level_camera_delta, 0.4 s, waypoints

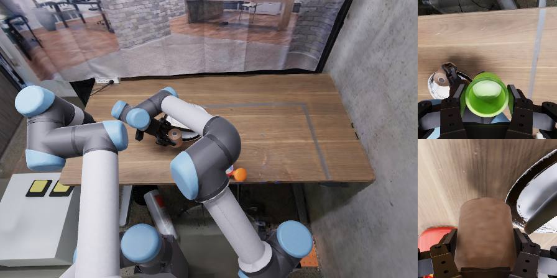R -171 955 656, 69 73 1, -2 0 100, 57. L -367 684 485, 15 93 33, -99 13 8, 44. Camera 1054, 0 83 56, 100 1 0

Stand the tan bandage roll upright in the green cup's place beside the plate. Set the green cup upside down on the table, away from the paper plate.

R491534497500499496460 L500500500500500500460
